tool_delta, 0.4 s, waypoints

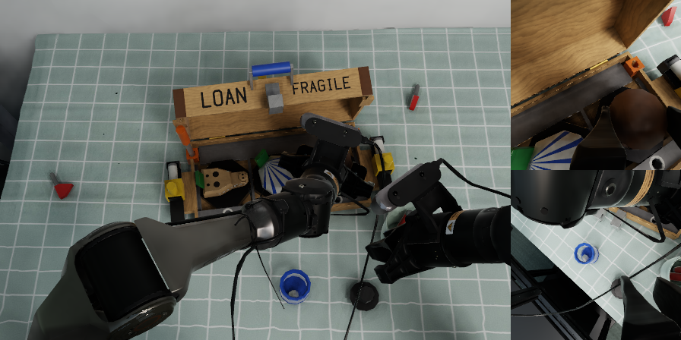R 148 684 173, -46 87 19, 74 25 62, 23. L 104 794 337, 27 76 60, 92 -1 -39, 58. Camera 849, -3 93 38, 100 3 0

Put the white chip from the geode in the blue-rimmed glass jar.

R501500501500500500499 L504500491501499500496
